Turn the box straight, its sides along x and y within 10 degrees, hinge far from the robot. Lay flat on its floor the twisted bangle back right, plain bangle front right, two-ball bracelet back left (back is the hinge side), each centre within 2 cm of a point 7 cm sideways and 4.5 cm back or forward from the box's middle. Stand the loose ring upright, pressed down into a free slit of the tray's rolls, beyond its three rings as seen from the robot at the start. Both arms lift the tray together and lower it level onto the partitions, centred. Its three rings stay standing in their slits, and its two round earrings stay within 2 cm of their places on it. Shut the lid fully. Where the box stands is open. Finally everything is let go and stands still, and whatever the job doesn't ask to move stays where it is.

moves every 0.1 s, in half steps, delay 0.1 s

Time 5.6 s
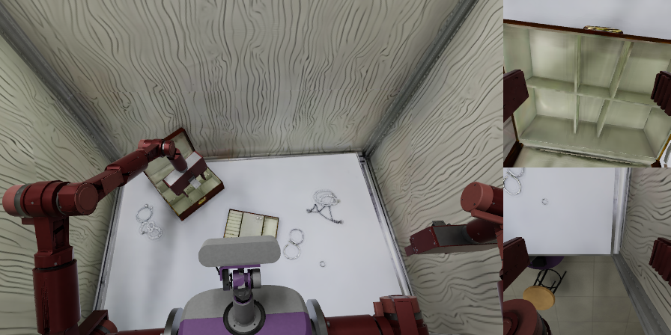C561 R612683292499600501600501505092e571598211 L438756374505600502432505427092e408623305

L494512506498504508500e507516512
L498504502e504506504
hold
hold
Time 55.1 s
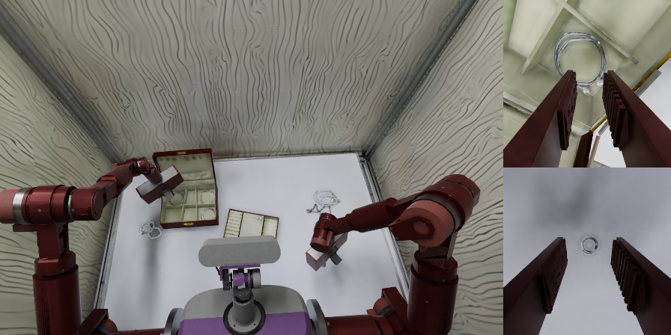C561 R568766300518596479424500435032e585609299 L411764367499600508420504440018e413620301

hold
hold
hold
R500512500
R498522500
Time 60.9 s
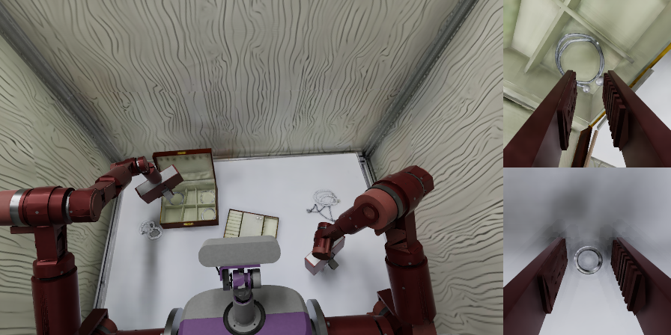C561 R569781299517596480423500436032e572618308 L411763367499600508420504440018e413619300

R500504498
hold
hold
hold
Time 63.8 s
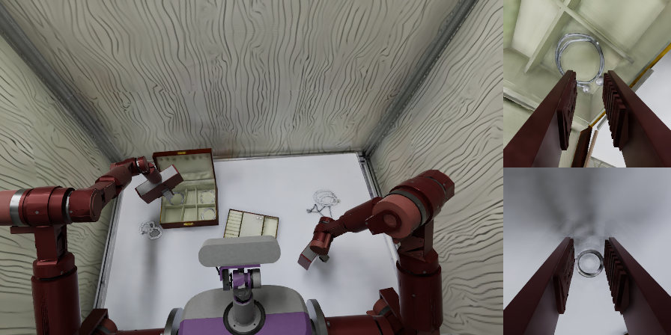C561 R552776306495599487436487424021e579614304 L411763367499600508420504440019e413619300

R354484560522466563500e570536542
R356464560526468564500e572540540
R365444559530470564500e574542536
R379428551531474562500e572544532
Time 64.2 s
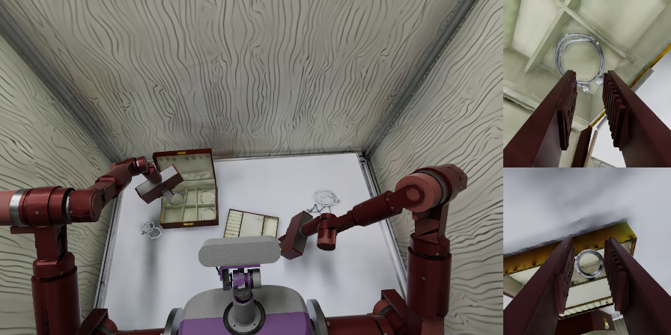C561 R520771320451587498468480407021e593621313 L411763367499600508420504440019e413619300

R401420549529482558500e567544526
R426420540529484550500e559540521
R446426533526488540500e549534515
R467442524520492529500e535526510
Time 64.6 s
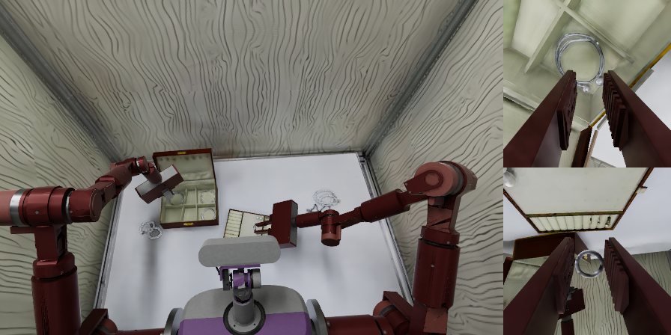C561 R500754329420560505488494401021e606629318 L411763367499600508420504440019e413619300

R483466513511496519500e520516505
R494488504504500506500e508506502
hold
hold
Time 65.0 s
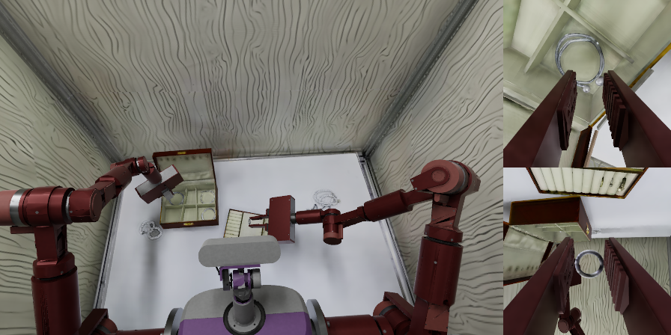C561 R496748332414550508491501400021e611633319 L411763367499600508420504440019e413619300

hold
hold
L524500493500506496500e496496498
L589496477499520484500e488488491
L665486453500538472500e483480485
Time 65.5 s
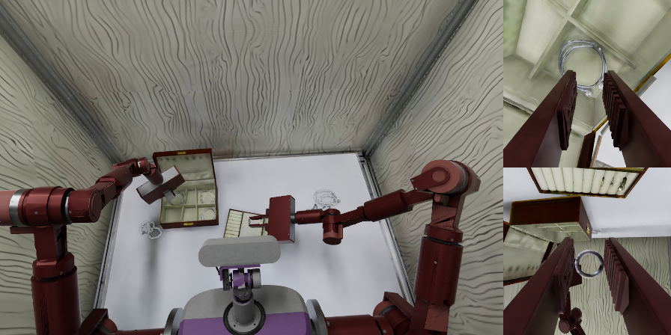C561 R496748333414550508491501400021e611633319 L416763365502600507418506443019e413618300

L716466428500550462500e479474479
L740440407502558458500e475470475
L732418395508560458500e472470472
L704406393510554461500e471474474
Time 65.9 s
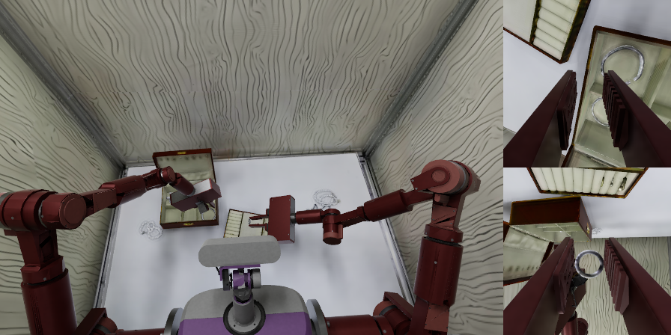C561 R496748333414550508491501400021e611633319 L463753348532595502407532480019e408613295

L653414408510542468500e477480479
L587444443507526480500e487488487
L531480480502510494500e494496496
L504496496
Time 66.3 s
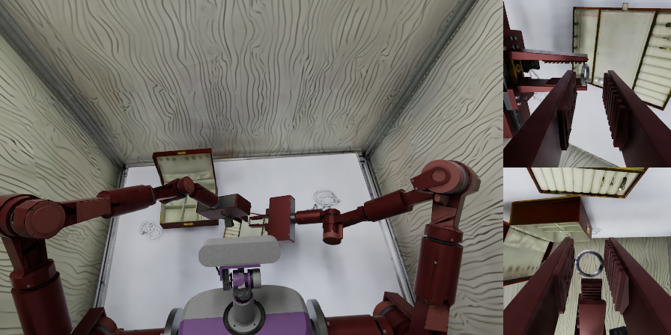C561 R496748333414550508491501400021e611633319 L490739332550587496414550507019e404609291

hold
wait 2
L504504500
L506508500
L506510500
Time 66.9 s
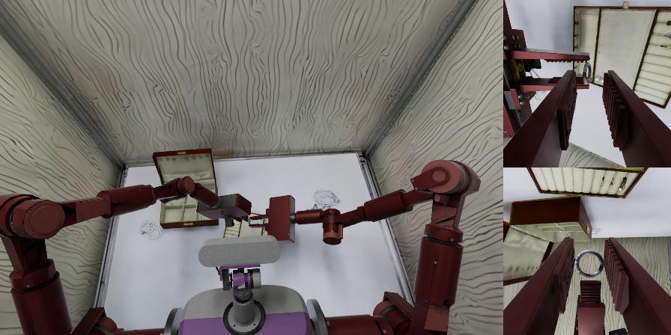C561 R496748333414550508491501400021e611633319 L491739332550587496414550508019e404609291

L506508500
L504504500
L504504500
L504506500
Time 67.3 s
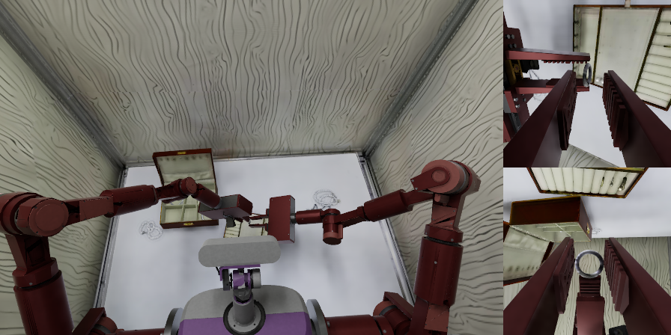C561 R496748333414550508491501400021e611633319 L492740332550587496414550507019e405610293

L504508500
L504506500
L504504498
L504504498
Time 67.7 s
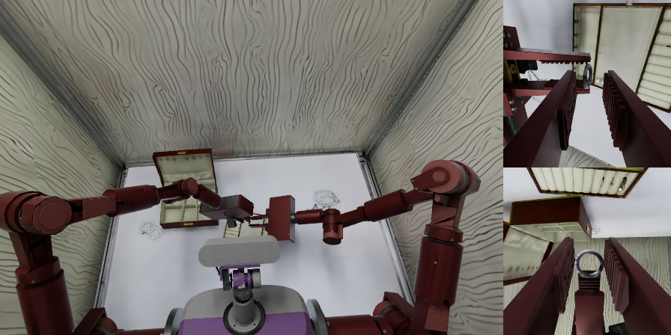C561 R496748333414550508491501400021e611633319 L492741332550587496414550507019e405611294

L502504500
hold
L502504500
L502504500
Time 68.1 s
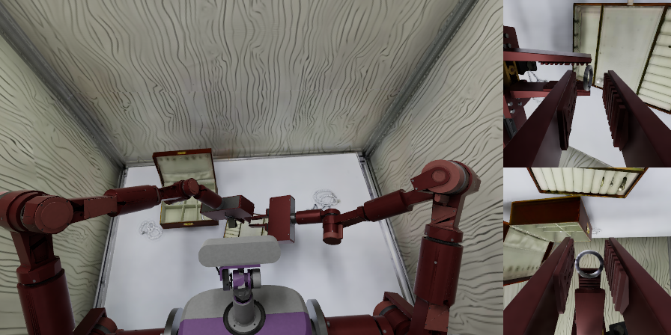C561 R496748333414550508491501400021e611633319 L493742332550587496413550507019e406611294

L502504500
L502504500
L502504498
L504504500
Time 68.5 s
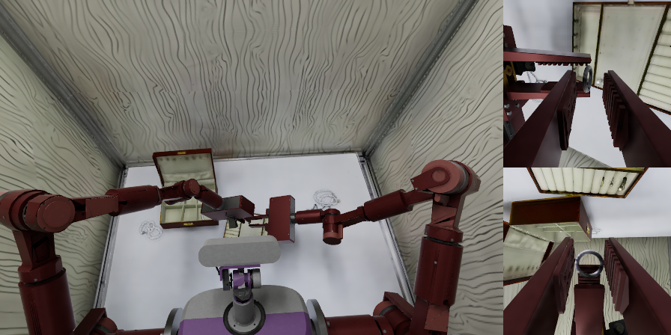C561 R496748333414550508491501400021e611633319 L493743333550587496413550507019e406612295

L504504500
L502504498
hold
hold
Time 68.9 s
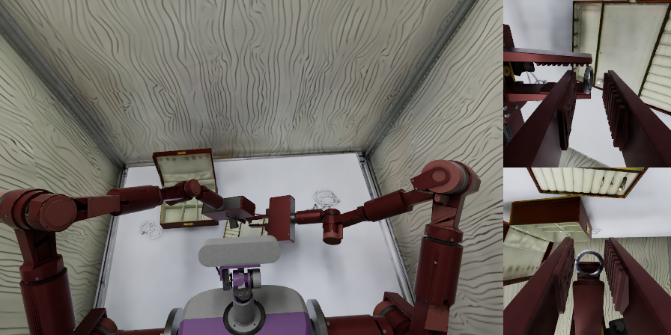C561 R496748333414550508491501400021e611633319 L494744333550587497413550507019e406612295

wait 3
L502502500
L502504500
L502504500
L502504500
L502502500500500498481
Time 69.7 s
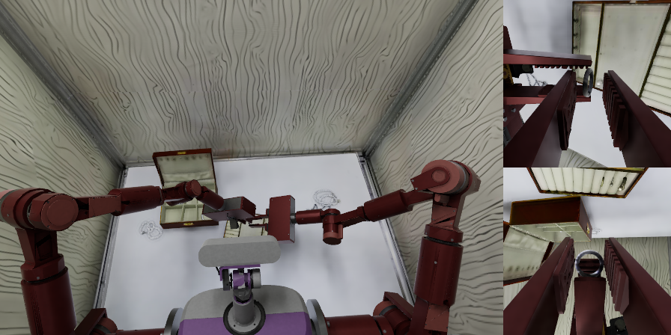C561 R496748333414550508491501400021e611633319 L494744332550587496413550507019e406612296

L500500500500500500481
hold
hold
hold
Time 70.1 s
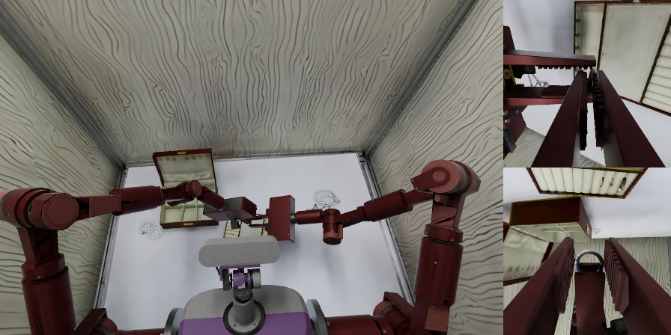C561 R496748332414550508491500400021e611633319 L495744332550586496414550508004e406613296

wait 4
R500500500500500500514
R500500500500500500509
R500500500
hold
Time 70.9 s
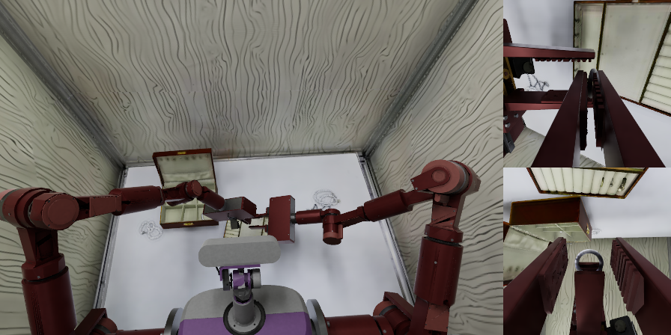C561 R496748332414550508491501400031e611633319 L495744332550587496414550507003e407613296

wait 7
L498490500
L498478502
L496472502
L496472502
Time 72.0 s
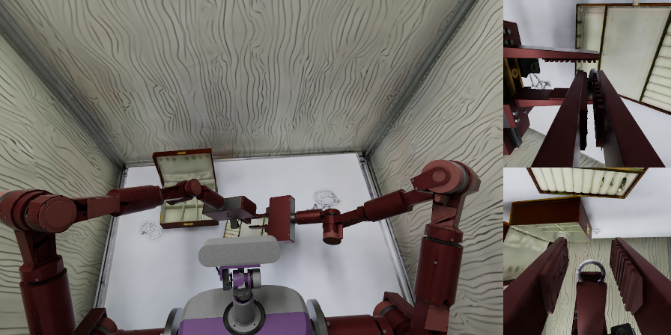C561 R496748333414550508491501400031e611633319 L495742332550587496414550508003e407611294

L496482500
L498492500
hold
hold
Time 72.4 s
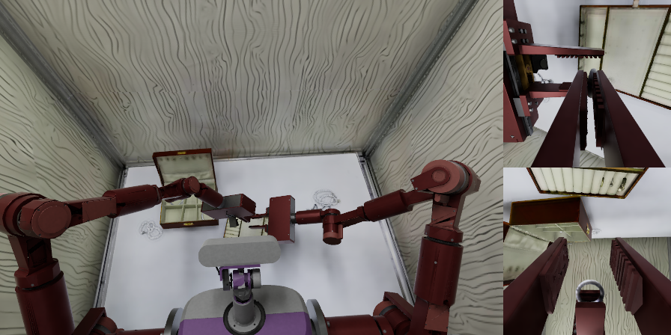C561 R496748333414550508491501400031e611633319 L494738332550587496414550508003e406609292

hold
R500502500498500500500e506504502
R500506498494500498500e504504502
R502510496490502495500e498500500
R502512492486506493500e496498500
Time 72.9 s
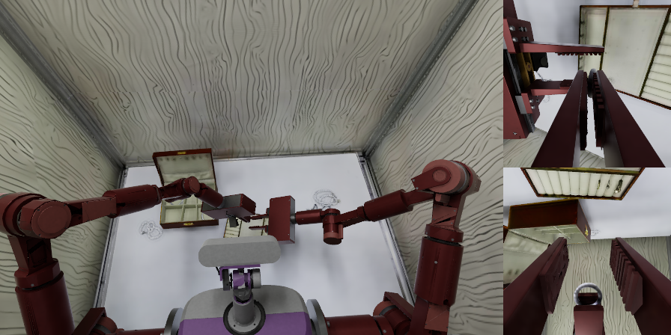C561 R497749332414551507490497400031e611633319 L494738332550587496414550508003e406609292

R503516490482508491500e492496500
R503520488479508489500e490496499
R505524486477510487500e490496499
R509524486475514485500e488494499
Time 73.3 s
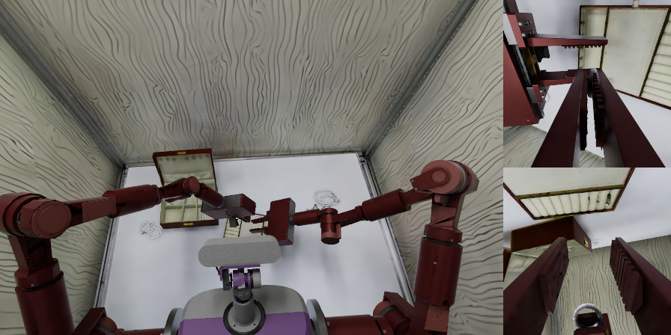C561 R497753329419558504483483403031e610632319 L494738332550587496414550508003e406609292

R511526487471516482500e486492497
R513526487471518480500e484492499
R515528487471520478500e484492497
R517528487469524476500e484494499
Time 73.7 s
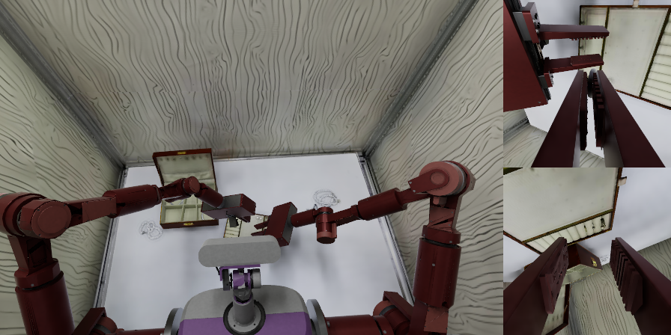C561 R500759326428570500467466412031e606630318 L494738332550587496414550508003e406609292

R521528489473524476500e484492497
R525524491473528476500e482492497
R529524492475530475500e484492497
R528522494477534473500e482492497
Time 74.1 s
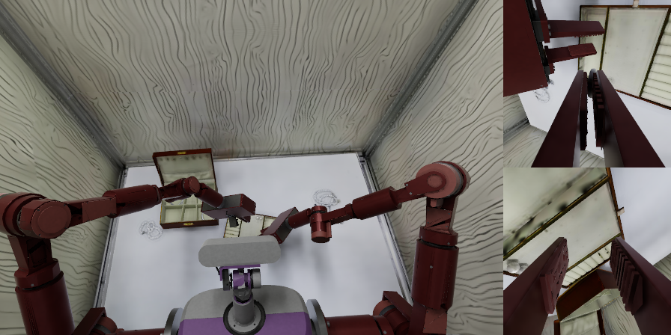C561 R505764324442581497442457431031e603628318 L494738332550587496414550508003e406609292

R530520496481532473500e482492497
R532516498481534473500e482492495
R534512500483536473500e482492495
R534510502487536475500e482492495
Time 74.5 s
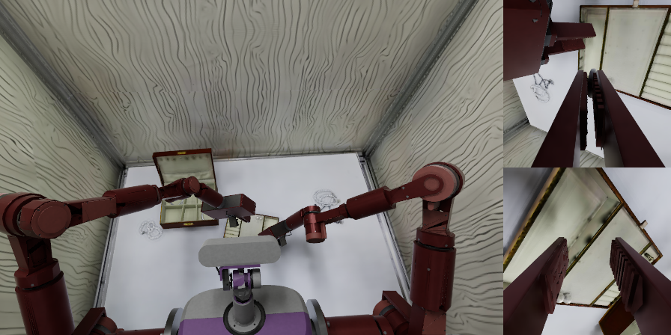C561 R512769323460591497418462456031e599627317 L494738332550587496414550508003e406609292

R534508504491536477500e482492495
R534504504493536478500e484492495
R532502506495534478500e484494495
R530500506497532480500e486494497
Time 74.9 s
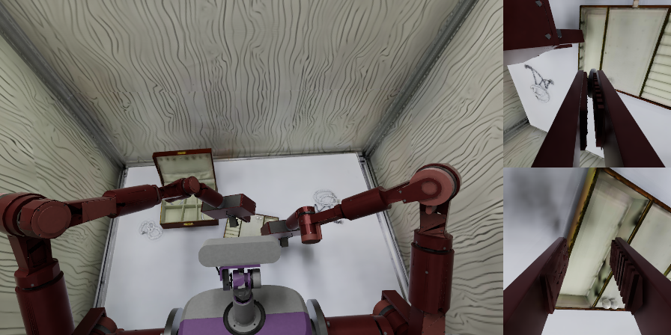C561 R520770323476597499404476485031e595625316 L494738332550587496414550508003e406609292

R528498506499530482500e488496497
R524498507501526484500e488496497
R522496507501522488500e490496495
R520496505501520490500e492496496
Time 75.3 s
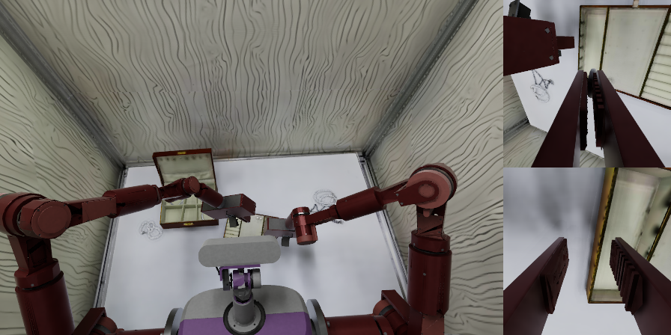C561 R526770324489599502401489507031e592624315 L494738332550587496414550508003e406609292

R514496505503518490500e492498498
R510496505502512494500e494500500
R506498504502506498500e498500500
Re498500500
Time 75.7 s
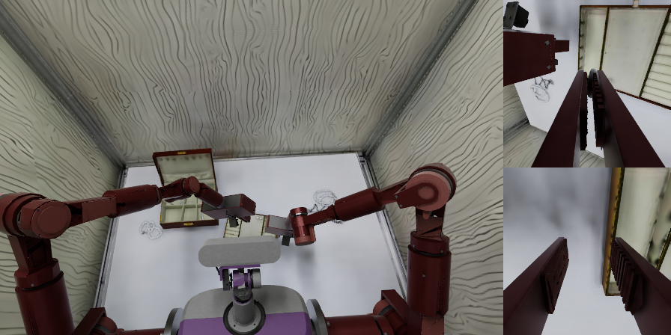C561 R528769325495600504402494518030e591623314 L494738332550587496414550508003e406609292

hold
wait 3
L500502498500502500497e496504504
L505506490500512500497e495508510
L507512482502522502497e499514518
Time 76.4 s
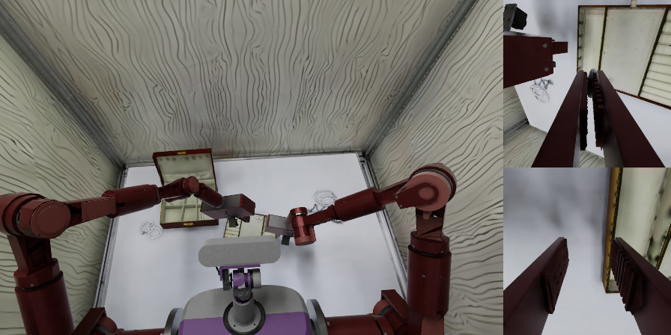C561 R528769326495600505402494518030e591623314 L494739332549587495414550509003e406610292

L510516472504534502497e499518524
L508520466506544502497e500524530
L506526466506550504497e500530536
L502530466508554504497e500536542
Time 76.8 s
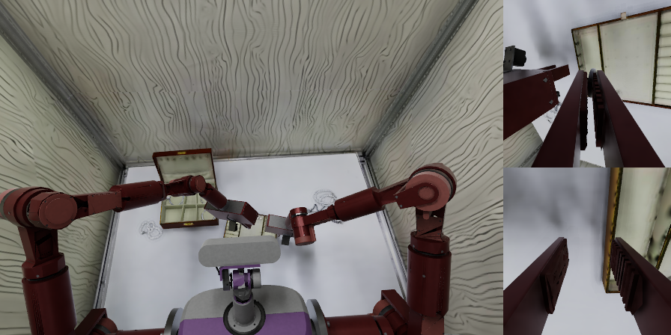C561 R528769326495600505402494518030e591623314 L495742326545588485419547535003e406614298

L494534470510558505497e500540542
L489536477510562505497e500546544
L483538487510564505497e499550546
L478540497512562505497e500552544
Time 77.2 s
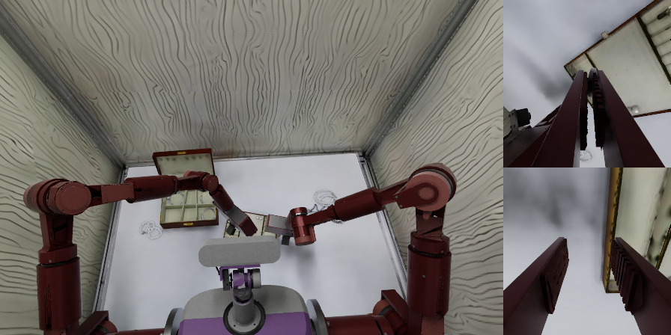C561 R528769326495600505402494518030e591623314 L493749321532591474442540571003e406623307

L474542507512558505497e500552542
L471540516512556507497e500554540
L470540526514552507497e500554536
L472540534512548507497e500554534
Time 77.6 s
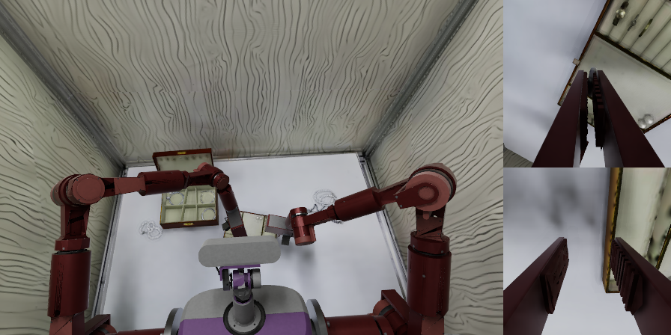C561 R528769326495600505402494518030e591623314 L487758324515595473477530593003e406634315

L472536538512542509497e500552530
L474532539512536507497e501546524
L478528535508530506497e499540520
L482524531506522506497e501534516
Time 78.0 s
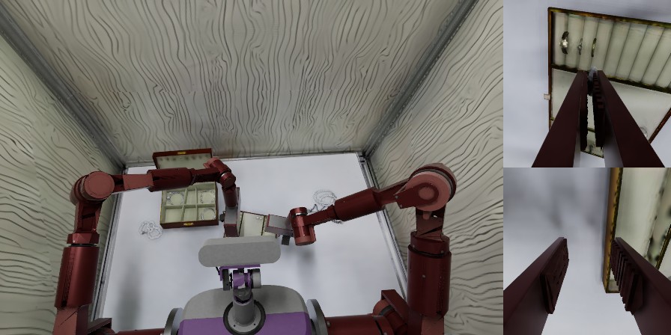C561 R528769326495600505402494518030e591623314 L480765332502598478505522598003e406644321

L487518523506516504497e499524510
L493510514504510502497e498514506
L498504506e498506502
hold
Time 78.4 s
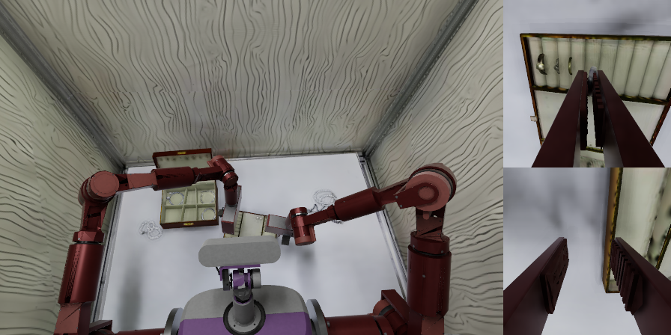C561 R528769326495600505402494518030e591623314 L478768336497598481515519597003e406648323

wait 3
L500502502502500498497
L500506502504500498497
L500506500506500500497
L500506502
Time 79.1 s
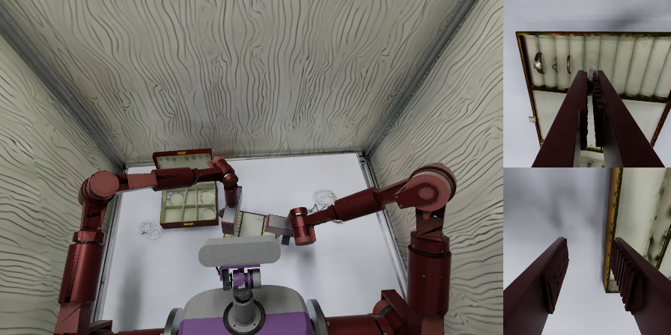C561 R528769326495600505402494518030e591623314 L478769336498599483516517597003e406648323

L500504504504500498497
L500504502504498498497
L498506500504498500497
L500504500
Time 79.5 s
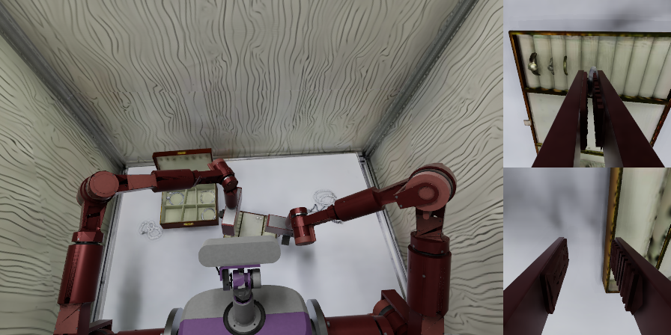C561 R528769326495600505402494518030e591623314 L478770336498599486515514598003e406647323

L500502502
L500504502
L500506500502500498497
L500506500
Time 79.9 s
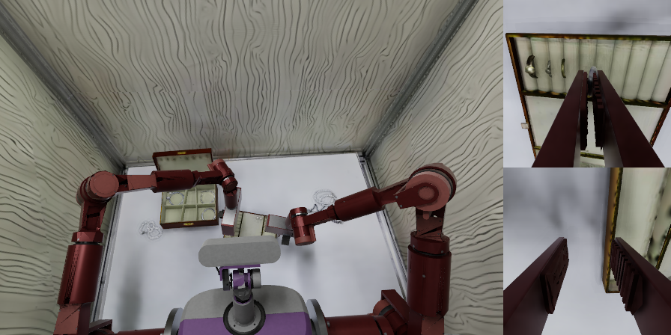C561 R528769326495600505402494518030e591623314 L478771336498599487515513598003e406647323

L500504500
L500504502
L500506502502500500497
hold
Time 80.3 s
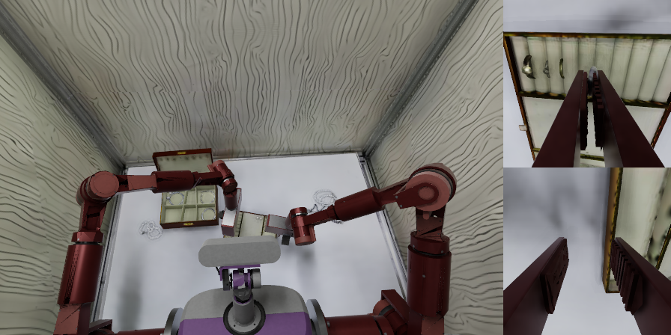C561 R528769326495600505402494518030e591623314 L478771337499599488515512598003e406647323

hold
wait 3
R492500502500500498494 L500502500496500500497
R484500503498500500494 L498506502490500501497
R482500503498500500493 L498510500492500502497
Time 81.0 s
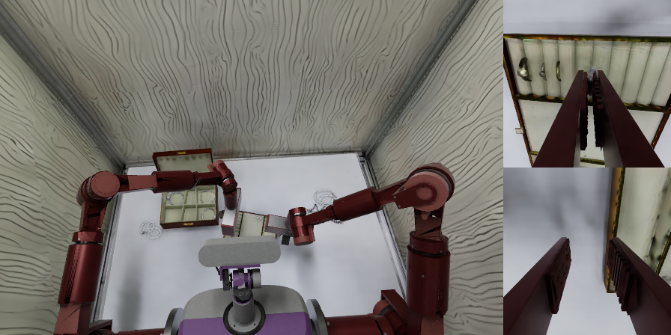C561 R528769326496600505402495518026e590623315 L478772337498599487515514598003e406648323

R482500501500500500494 L500510500
R482500501500498500493 L500508500
R482500503500500500494 L500508500
R488500501e482496495 L502508500
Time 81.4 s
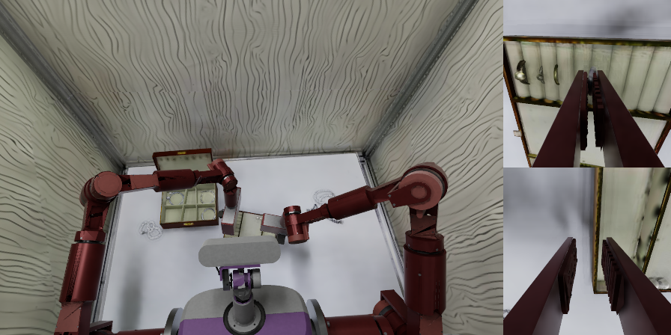C561 R524769327496600504402495518017e588624316 L477773337498599484514516598003e407650324

Re486492493 L502510500
L502512500
L502516500
L502516500500500500514
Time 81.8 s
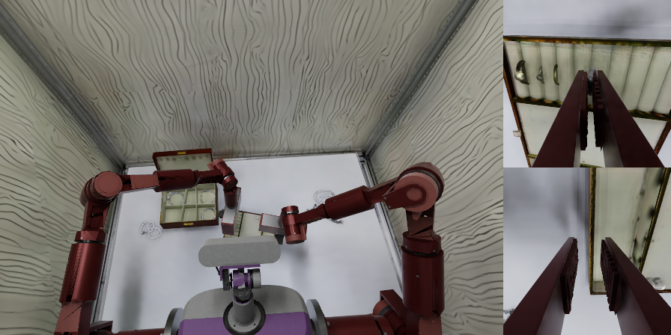C561 R523769326496600504402495518016e586624315 L477774337498599484514516598003e407651324

L504516498500500500507
L502508498
L500500500
hold
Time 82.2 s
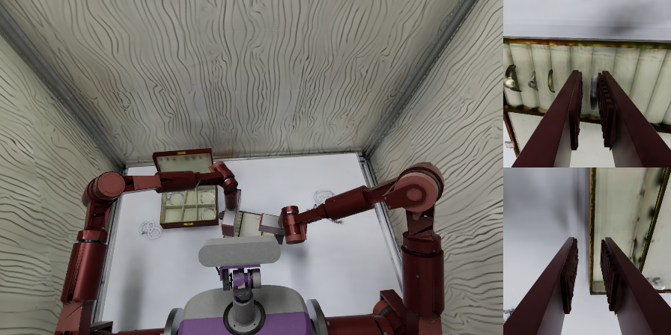C561 R523769326496600504402495518016e586624315 L477777337497599484515516598010e407652325

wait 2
L500492500
L500484500
L492484496504500498500
L484488493508500498500
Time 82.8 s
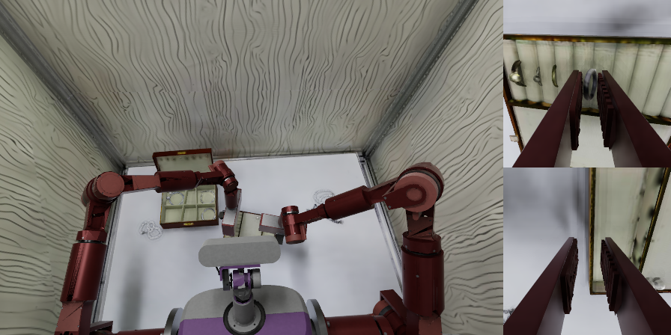C561 R523769326496600504402495518016e586624315 L478775336498599484515516598010e407651324

L482490493508500498500
L484490493508500498500
L486492495506500498500
L492494498
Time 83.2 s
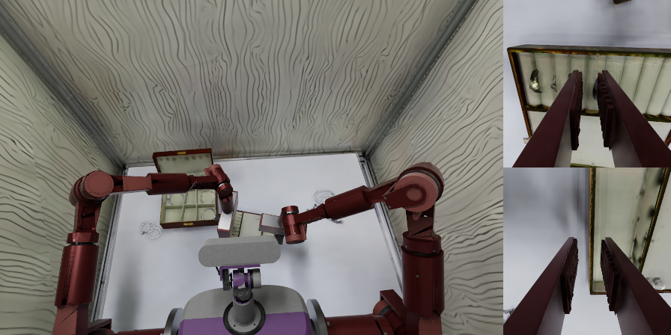C561 R523769326496600504402495518016e586624315 L475773334499600490515510598010e404645322

L492496498504500500500
L488496495506500500500
L488496495506500498500
L490496497
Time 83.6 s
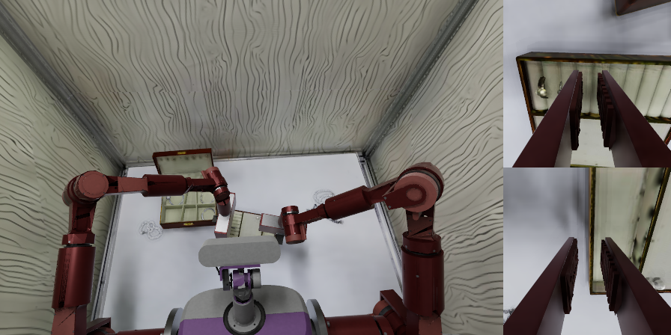C561 R523769326496600504402495518016e585624315 L473772333500600494515506599010e402642320

Re492494494 L492496498504500500500
Re492494494 L492496496
L494496498504500500500
L494498498
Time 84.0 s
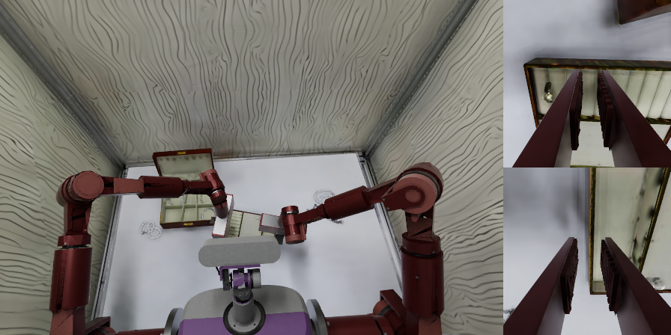C561 R523769326496600504402495518016e585623314 L471771333500600496515504599010e401639319

L494498498502500498500
L494498498504500498500
L496498500
L496498500
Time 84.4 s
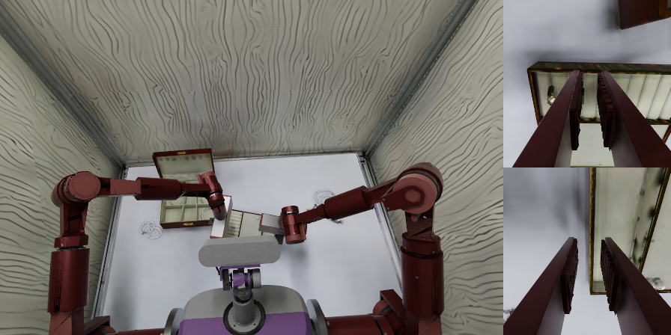C561 R523769326496600504402495518016e585623314 L470771332501600499515501599010e401637318

L496498498
hold
L498500500502454500500
L498500500502410500500
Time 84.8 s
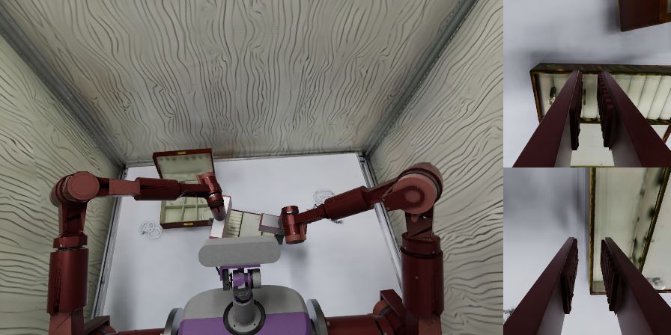C561 R523769326496600504402495518016e585623314 L469770332501600499507501600010e401636317

L500498502500404500506
L500498502500404500506
L500500500500404500500
L500500500500404502500
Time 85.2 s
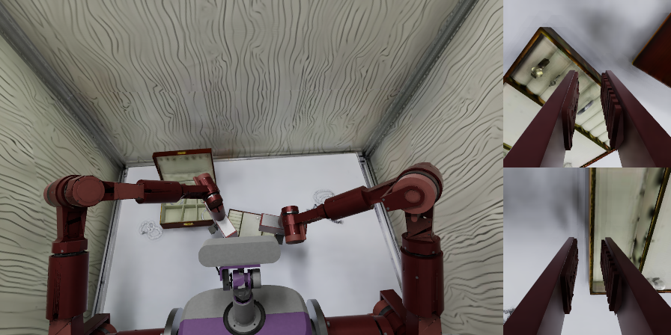C561 R523769326496600504402495518016e585623314 L469770332501600500436501577015e408629312

L500498502500404502500
L500498502502404500500
L500498500502448500500
L500496500500492500500
